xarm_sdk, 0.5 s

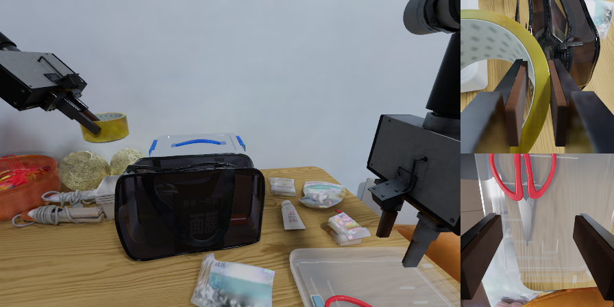R 355 -228 158, 1 0 -100, 100 6 1, 44. L 531 271 268, 0 -70 -71, -100 -1 1, 11. Base. Camera 119 1 389, 92 1 -39, 2 -100 1
right.set_servo_cartesian([354.7, -228.4, 158.1, 179.7, 0.0, 93.6])
right.set_gripper_position(501)
left.set_servo_cartesian([531.4, 270.7, 268.2, 179.4, -44.5, -89.2])
left.set_gripper_position(131)
base.move(0.0, 0.0, 0.0)

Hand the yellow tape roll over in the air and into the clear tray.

right.set_servo_cartesian([376.3, -153.6, 198.2, 180.2, -15.4, 93.3])
left.set_servo_cartesian([531.3, 270.5, 268.3, 179.5, -44.5, -89.2])
left.set_gripper_position(0)
